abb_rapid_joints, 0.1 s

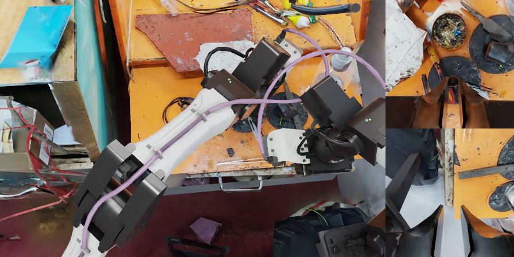R joints 26 69 44 -58 -8 -56, 169 -234 83, 6 18 -98, 99 -13 3, 24. L joints -54 133 108 -31 -2 0, 331 -135 51, 35 -43 -83, -80 -60 -3, 13. Camera 13 58 969, 29 -6 -96, -21 -98 0
T_ROB_R: MoveAbsJ [25.8,69.0,44.4,-58.0,-7.6,-56.3], vmax, fine, tool0;
T_ROB_R: g_MoveTo 23.9;
T_ROB_L: MoveAbsJ [-54.1,133.3,108.4,-31.4,-2.2,0.2], vmax, fine, tool0;
T_ROB_L: g_MoveTo 13.0;

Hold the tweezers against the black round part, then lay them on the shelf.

T_ROB_R: MoveAbsJ [25.8,68.8,44.3,-59.2,-8.8,-56.2], vmax, fine, tool0;
T_ROB_R: g_MoveTo 23.5;
T_ROB_L: MoveAbsJ [-54.6,136.1,109.5,-30.1,-0.1,-0.1], vmax, fine, tool0;
T_ROB_L: g_MoveTo 0.0;
